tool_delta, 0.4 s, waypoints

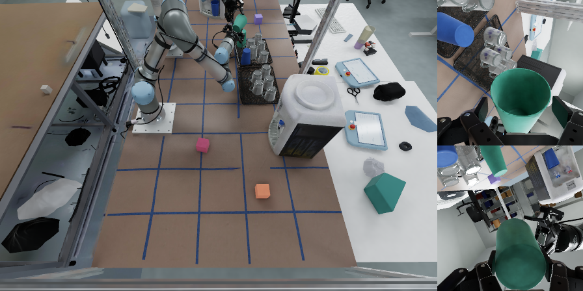R 106 693 1233, 34 0 94, -86 -39 31, 62. L 122 689 1307, 48 48 -73, 53 -82 -20, 87. Camera 1004, -2 88 48, 100 2 0

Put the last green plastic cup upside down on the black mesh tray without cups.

R526452466520548500460 L543471446521526514501
